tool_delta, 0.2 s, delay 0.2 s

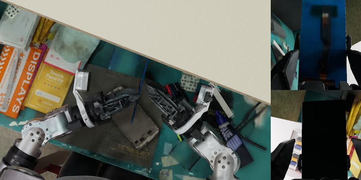R 30 715 119, -71 -20 67, 3 95 31, 80. L -2 723 102, 93 -13 34, -2 -95 -30, 68. Camera 891, 0 99 15, 100 0 0

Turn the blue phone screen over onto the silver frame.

R495501507499500499474 L500500500500500500487
